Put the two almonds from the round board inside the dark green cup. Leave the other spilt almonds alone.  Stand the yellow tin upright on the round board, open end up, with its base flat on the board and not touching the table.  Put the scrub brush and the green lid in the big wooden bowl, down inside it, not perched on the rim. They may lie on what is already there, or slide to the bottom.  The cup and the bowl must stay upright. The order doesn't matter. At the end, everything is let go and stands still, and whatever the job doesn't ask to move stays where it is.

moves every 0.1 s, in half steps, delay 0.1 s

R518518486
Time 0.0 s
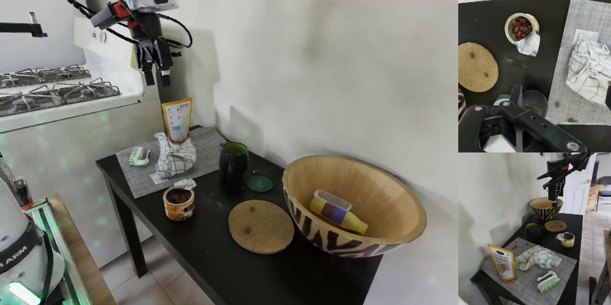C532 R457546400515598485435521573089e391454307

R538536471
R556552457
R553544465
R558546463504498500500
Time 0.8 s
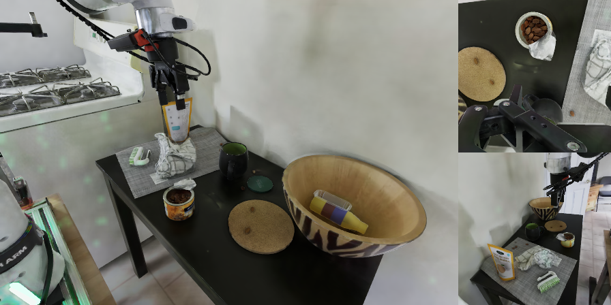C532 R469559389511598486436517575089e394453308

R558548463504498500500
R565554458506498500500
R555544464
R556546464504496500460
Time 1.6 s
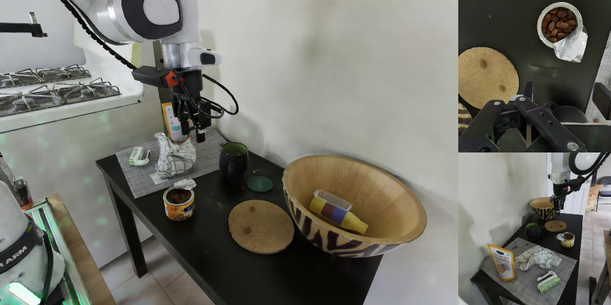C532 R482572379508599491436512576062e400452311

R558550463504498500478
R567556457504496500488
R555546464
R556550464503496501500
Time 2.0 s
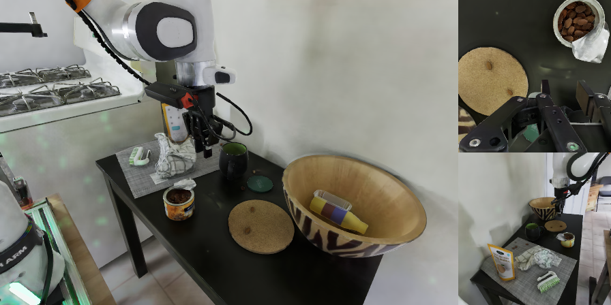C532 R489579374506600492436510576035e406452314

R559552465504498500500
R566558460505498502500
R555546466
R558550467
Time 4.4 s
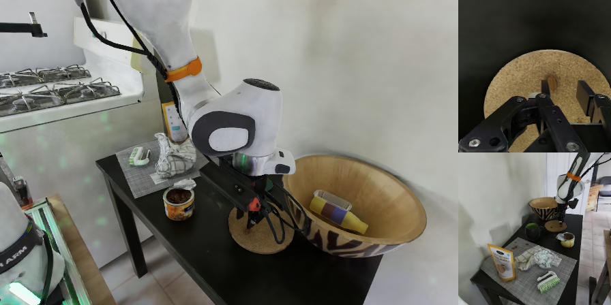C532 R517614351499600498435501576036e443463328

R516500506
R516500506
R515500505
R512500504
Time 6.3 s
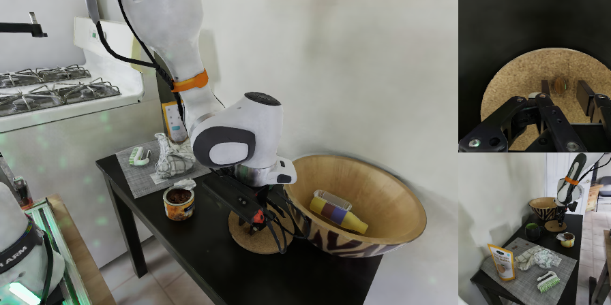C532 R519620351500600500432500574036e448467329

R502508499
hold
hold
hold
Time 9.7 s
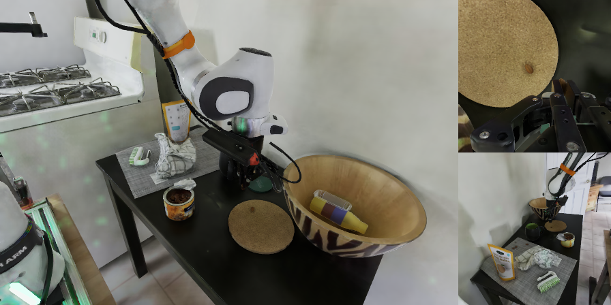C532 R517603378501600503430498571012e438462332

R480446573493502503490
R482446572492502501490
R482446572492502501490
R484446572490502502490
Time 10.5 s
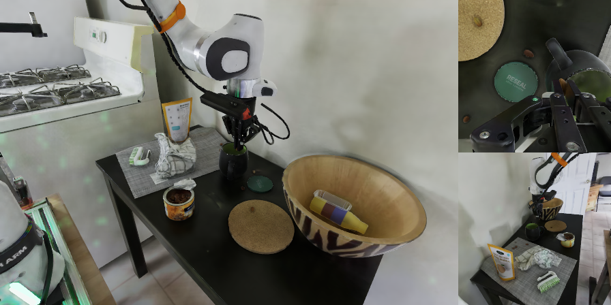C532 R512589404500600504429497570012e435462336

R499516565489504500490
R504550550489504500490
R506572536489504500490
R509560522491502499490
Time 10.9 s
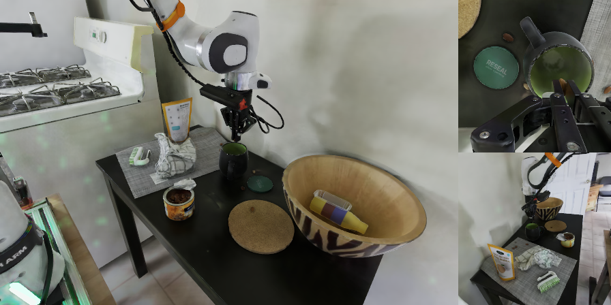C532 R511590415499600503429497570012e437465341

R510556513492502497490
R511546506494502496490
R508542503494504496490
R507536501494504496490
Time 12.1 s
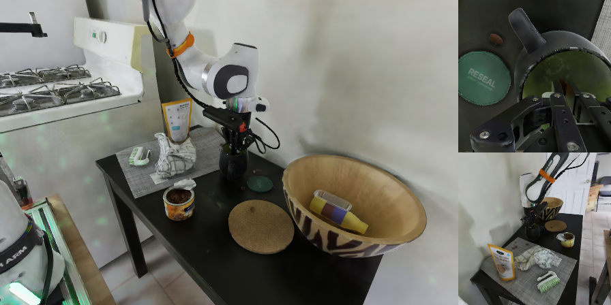C532 R511606417497600502429497570012e445472348

R506504500495502493490
R506500498495502493490
R504500498494502496490
R503500497494502496490
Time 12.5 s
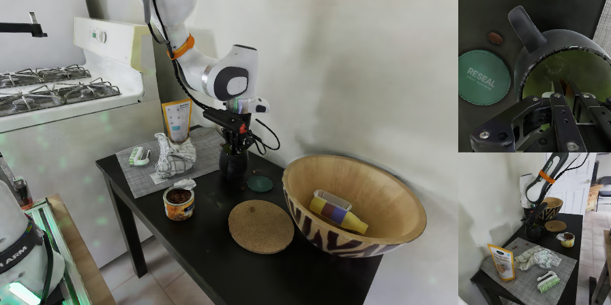C532 R512607418498600502429497570012e445473348

R501500497494504496490
hold
hold
hold
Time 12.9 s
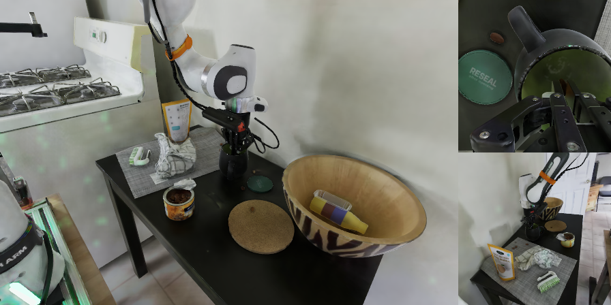C532 R512607418500600500429500571012e445473348

R503500497
hold
hold
hold
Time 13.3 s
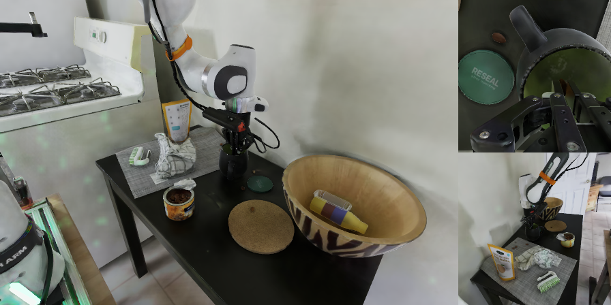C532 R512607417500600500430500571012e445473349

hold
hold
R497498499501498502514
R497498499501498502508
R497498499501498502508
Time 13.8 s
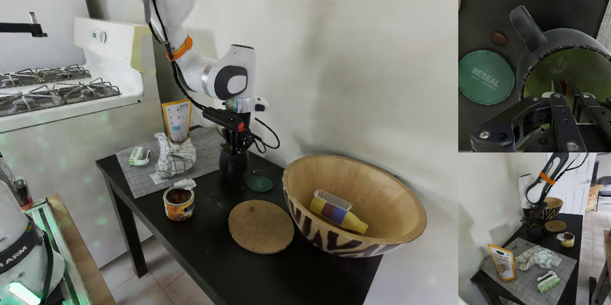C532 R512607417500600500430500571016e445473349

hold
hold
hold
hold
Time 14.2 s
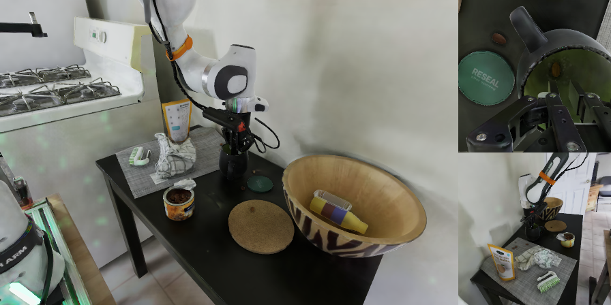C532 R512607417500600499430501571019e445473349

hold
hold
hold
R499452492
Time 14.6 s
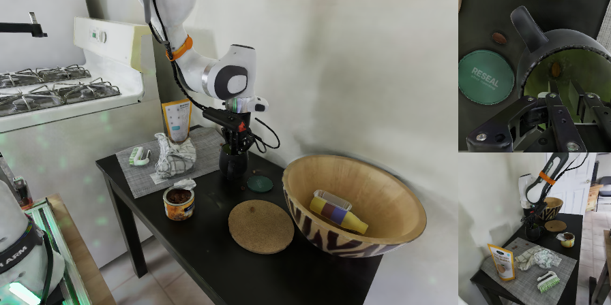C532 R512607417500600499429500571019e444473348

R500406485500502500500
R507384449502504499500
R510380416502506499500
R510422394502506499500
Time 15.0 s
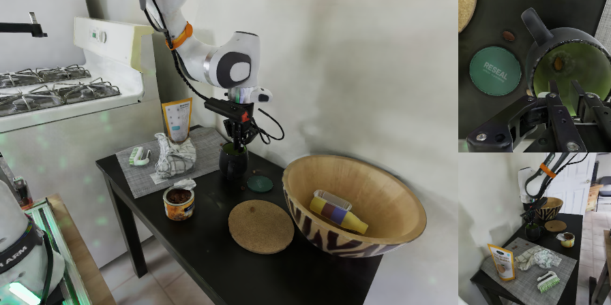C532 R514597415500600499430501571019e442469345

R508468384503506501500
R505502387
R499516418501504502500
R502526428502504499516
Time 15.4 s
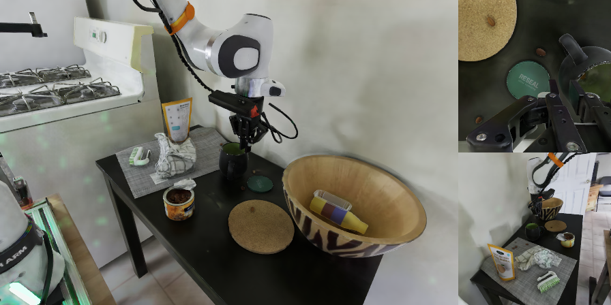C532 R518590399499600499431500573019e438464337

R507532432503504497516
R514538423504506494513
R513530436506504493500
R513536438507504495500
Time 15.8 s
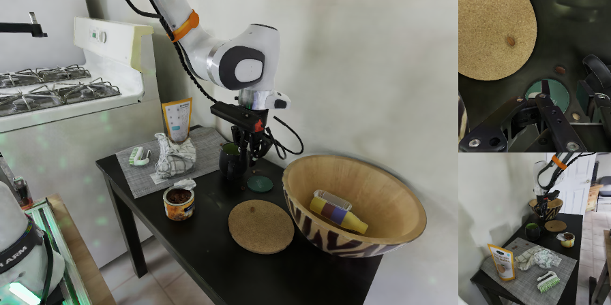C532 R519595388498600497432500574035e439463334

R514544440507504495500
R517552437504506494500
R515548448504506494500
R514552462504504494500
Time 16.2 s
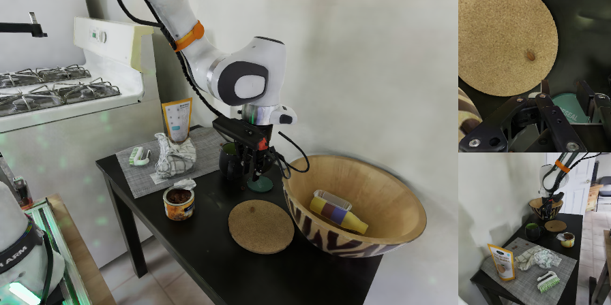C532 R521600378498600498434500575035e441463333

R511552474504502494500
R510550483504502494500
R511546485504502494500
R510540487504502494500
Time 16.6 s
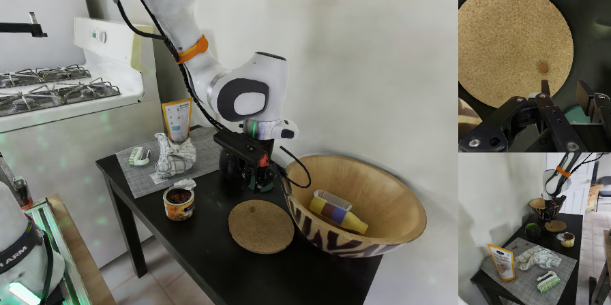C532 R522607374498600498434500575035e444465333

R511534489504502494500
R511530489502502495500
R509526490502502495500
R510526492504502494500
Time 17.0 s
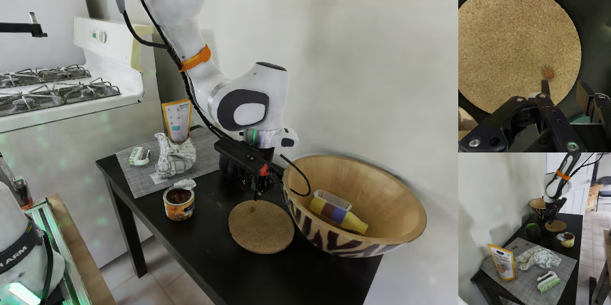C532 R523611372497600498434500575035e446467334

R511526491504502494500
R510520492504502494500
R508516494502502495500
R507510497502502495500
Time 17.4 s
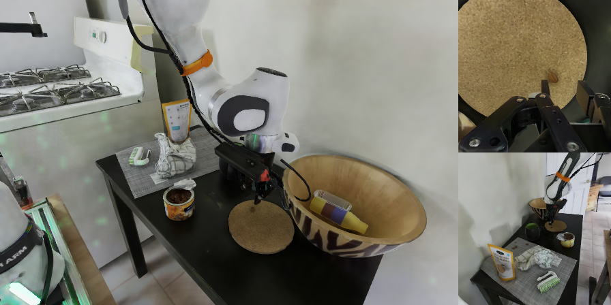C532 R523613371498600498434500576035e448468334

R506508500504502494500
R508508499504502494500
R508508499504502494500
R506508498
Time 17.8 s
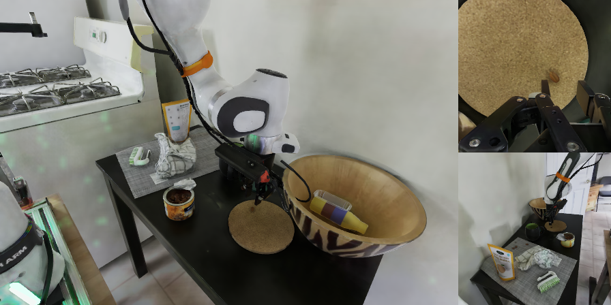C532 R524614371498600499435500576035e448468334

R501506497
hold
hold
hold
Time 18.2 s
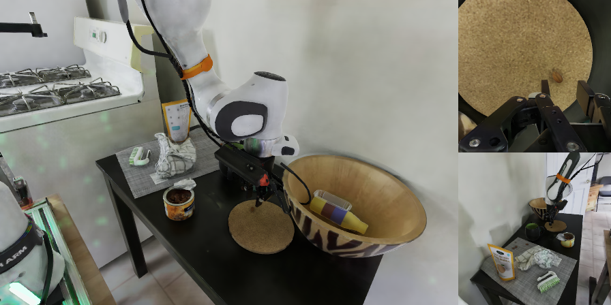C532 R524615371500600500435500576035e448468334

hold
hold
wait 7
R496494502500486500500
R490492502500470500500
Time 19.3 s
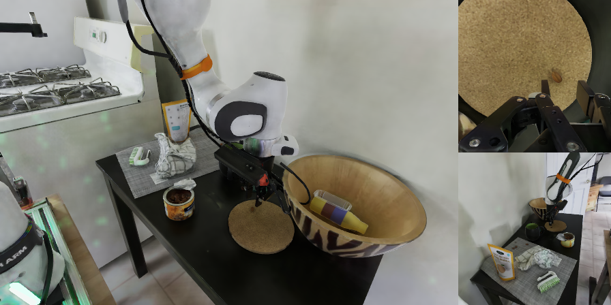C532 R524615371500600500435500576035e448468334

R486490504500458500500
R484490502500452500500
R483488501500448500500
R486488497498448501500
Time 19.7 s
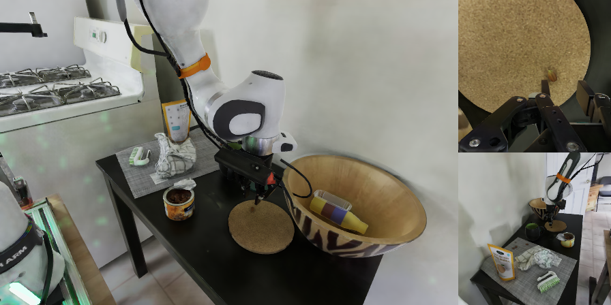C532 R523614372500600501421500561035e448468334

R488486492498446501500
R488486492497446499500
R489484489497446499500
R489482489497446499500
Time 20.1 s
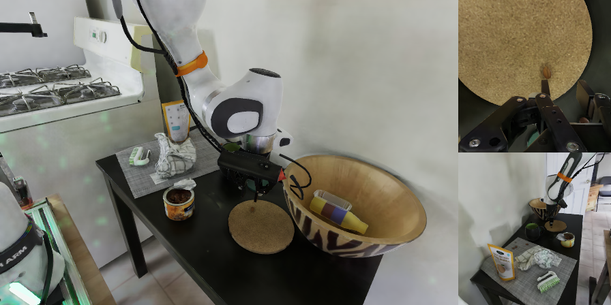C532 R521613373500600501408500539035e447467333

R495482489498446501500
R501484487498446501500
R505490485496446502500
R506494482496446502500
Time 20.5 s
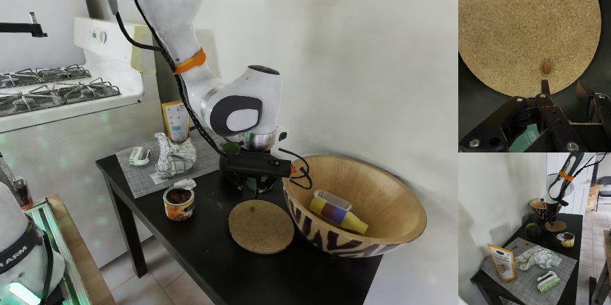C532 R521612373501600502401500513035e446466331

R508498484496446502500
R509502485496446502500
R511508489494454502500
R510514492494462502500
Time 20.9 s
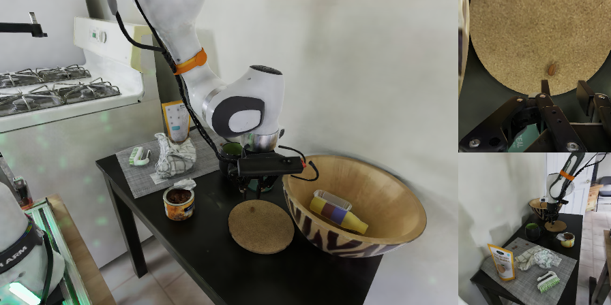C532 R522611371501600502401501487035e447466329

R510520494496466502500
R513522495497470503500
R514518496497480503500
R516512498498488501500
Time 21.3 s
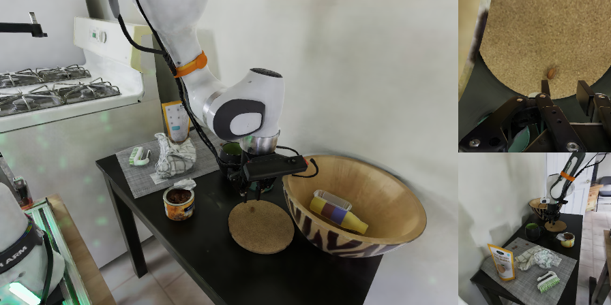C532 R522613370500600501404501471035e448467329

R515508500498494501500
R513506501
R513506501
R513506501
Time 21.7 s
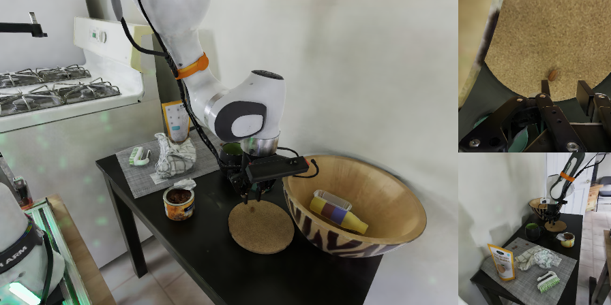C532 R523614370500600501405501468035e449467328

R511506500
R506504500
hold
hold
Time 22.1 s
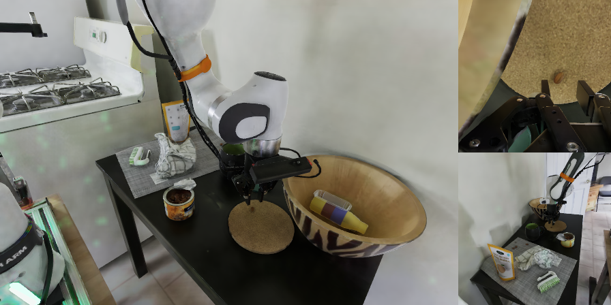C532 R524614370501600501406501466035e451468328

R496498500
R496498500
R497498499
hold
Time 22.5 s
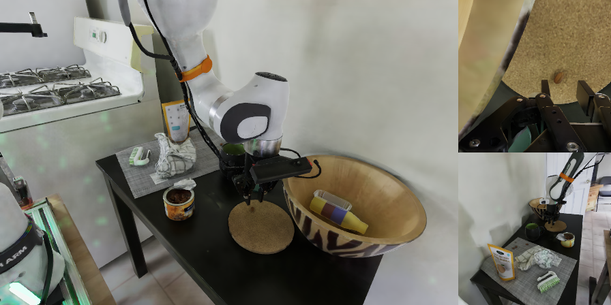C532 R524615370500600500406500467035e451469328

hold
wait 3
R500510500500496500500
R500520500
R500528500500494500500
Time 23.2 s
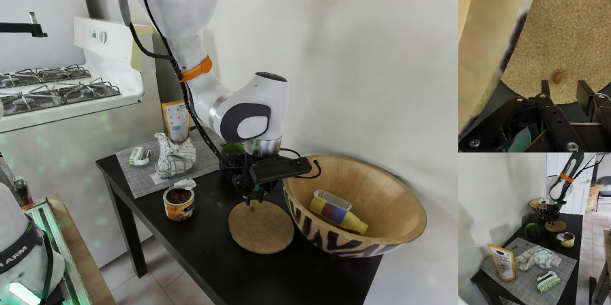C532 R524615370500600500406500467035e451469328

R500532500500494500500
R503532503502494499500
R508530503501494497500
R510530504503494497500
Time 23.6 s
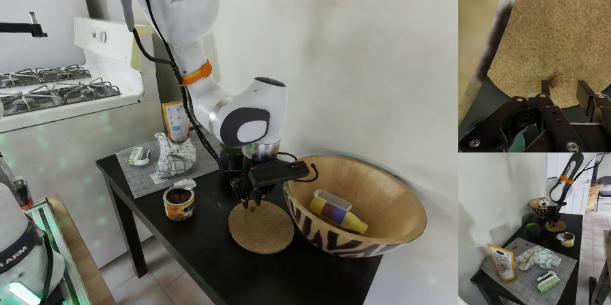C532 R523618370498600499406498465035e453470328

R513530505503492497500
R513526505505494496500
R515520505505494496500
R515514505504496494500
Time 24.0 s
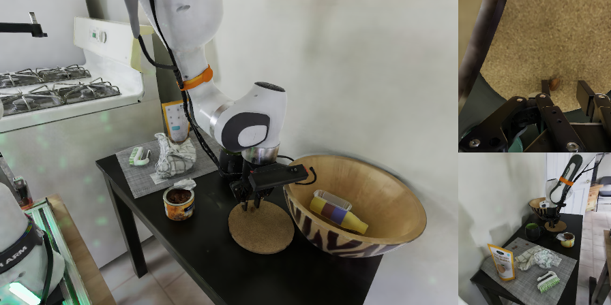C532 R522620370498600498407497464035e454471329

R514512503504494494500
R514510503504496494500
R512510504505496496500
R509510501
